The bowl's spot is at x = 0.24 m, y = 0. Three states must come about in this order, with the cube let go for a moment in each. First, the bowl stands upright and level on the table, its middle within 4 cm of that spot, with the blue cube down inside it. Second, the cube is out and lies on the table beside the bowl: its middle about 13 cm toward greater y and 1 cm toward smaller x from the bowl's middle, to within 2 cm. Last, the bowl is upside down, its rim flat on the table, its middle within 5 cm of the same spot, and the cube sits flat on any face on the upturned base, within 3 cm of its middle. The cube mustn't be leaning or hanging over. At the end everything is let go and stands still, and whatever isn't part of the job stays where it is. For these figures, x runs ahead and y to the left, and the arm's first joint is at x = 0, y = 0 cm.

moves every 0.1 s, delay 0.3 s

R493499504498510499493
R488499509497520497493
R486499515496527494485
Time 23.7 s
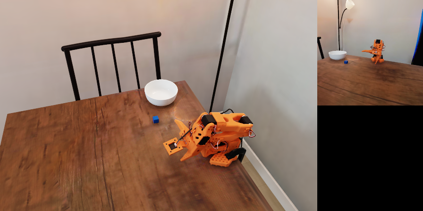C542 R517654363458590490540509409114

R484498518495531494488
R483498523493535495480
R482498527493537495486
R483498532492538496479
R485497534492539497486
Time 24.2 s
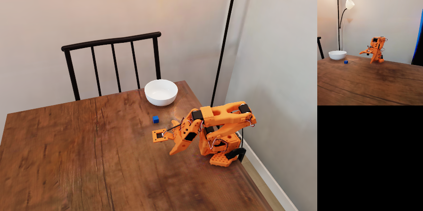C542 R509651369459591500502501400096

R489497537492539497479
R491497539492538498486
R496498541492539498479
R499498542492539499486
R502498539493535499482
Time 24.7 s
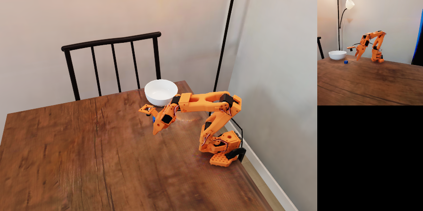C542 R500648387464592514439488422066

R505499535493530499489
R505501519496517499493
R504503505498506498500
R503504499498502498500
R503504499498502498500
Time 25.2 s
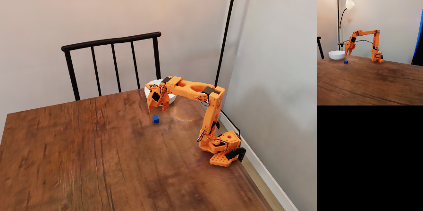C542 R498645406473594522407480469041

R503504499498502498500
R503504499498502498500
R502503499
R501502499
hold
hold
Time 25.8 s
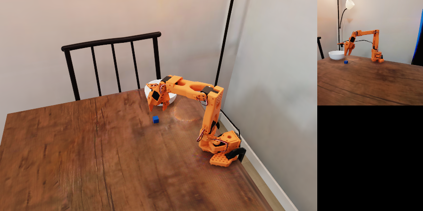C542 R499646407474594522406480472040

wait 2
R499511501500499500500
R497522503501498500500
R497525503
R498522502
R499517501
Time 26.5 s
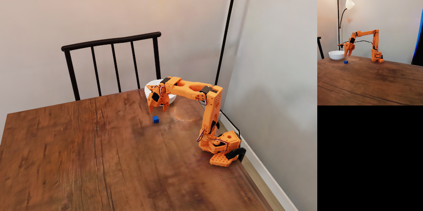C542 R499647407475595521406481473040

R499513501
R502506502500500499486
R505501502500501500486
R504499502501501500465
R500499501501499501472
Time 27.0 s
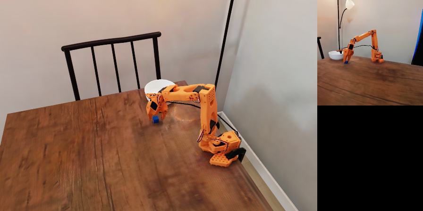C542 R498658408476595520405482473038

R498498501501499501482
R498498502501499501482
R499498501501499501482
R499498501
R499498501
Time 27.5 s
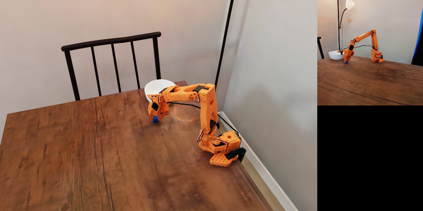C542 R500659408478596519405483475019

R499499501
hold
R498485502501499501490
R497471504
R495457509503498502490
R495452513504497502490
R500467531509493501490
R507486547513489499490
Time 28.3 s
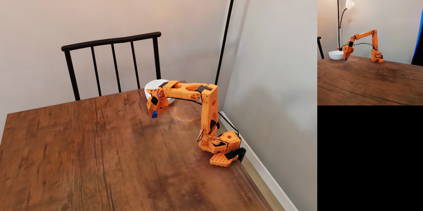C542 R499653409477595521405483473019

R515501551512490495490
R516503549512490494490
R516504539510493494490
R515505529507495495490
R508503515503497497490
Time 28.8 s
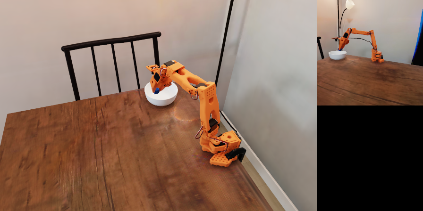C542 R502639429474590535411492455019

R502502505
R499502500
R499503499
R499503499
R499503499
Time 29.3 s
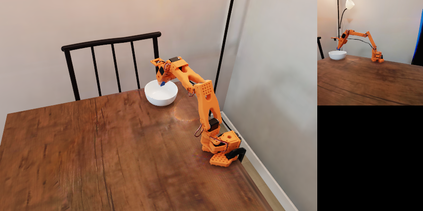C542 R506639440476587543414501449019

R499502499
hold
hold
R499515501499500499490
R498530503497500498490
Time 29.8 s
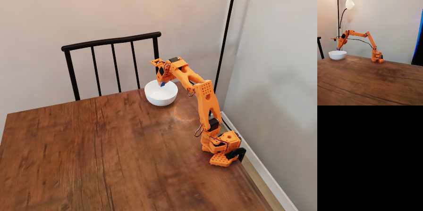C542 R506639440476587543414501449019

R499536502495500497490
R499531502496500497490
R499522501497500498490
R499516501
R499506502500501500514
R500502501500501500512
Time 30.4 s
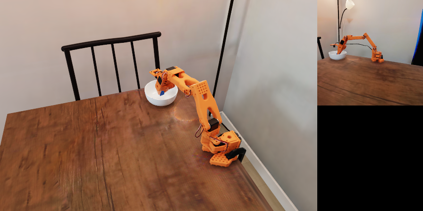C542 R506653440480591537414502449019

R500500501500501500510
hold
hold
hold
hold
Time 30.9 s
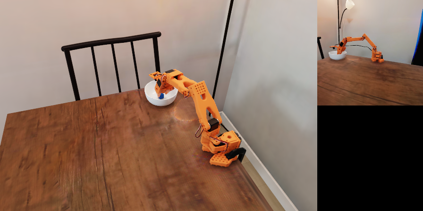C542 R505655441480591537414502449029

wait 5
R501486496502489496500
R501471493505477492500
R504463490507467488500
R507466488508461485500
R508477486507459484500
R508486485506459484500
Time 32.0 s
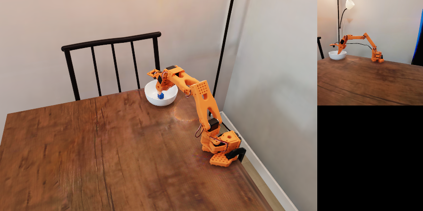C542 R506649440480591536428512431029

R508494482505458483500
R508498482504458484500
R508501481504459485500
R508501481504458486500
R504500489502476492500
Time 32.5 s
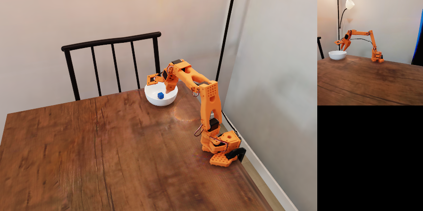C542 R510641432483593531504532405029

R501498498501495499500
R500498500
R500498500
R499498500
R500498500
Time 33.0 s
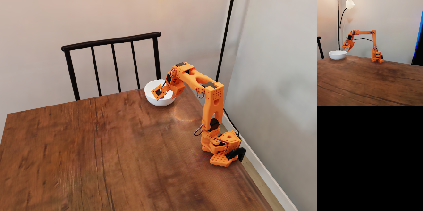C542 R512642426486595526549530418029

hold
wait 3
R497516504
R494531509
R495535507
R497530505
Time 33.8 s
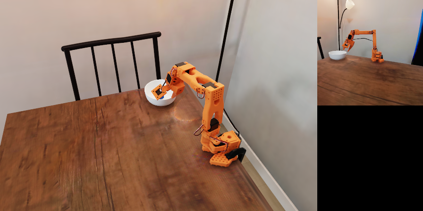C542 R512642426484595529549533419029

R498517503499500499470
R500507500499500499470
R500502500500500500482
R501502500500500500495
R501502499499500500495
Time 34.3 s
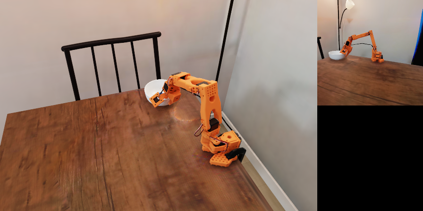C542 R510654430485595528549532419018

R500502500499500500495
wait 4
R499492496502499501495
R498483493504498503495
R488475480506491504495
R476468470508485506495
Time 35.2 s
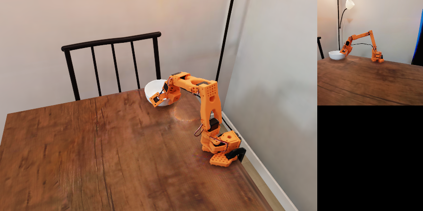C542 R510653430484594529549533419005

R466474460508478506495
R465483455506475506495
R470492448503473504495
R473491446503472504495
R480491445503472505495
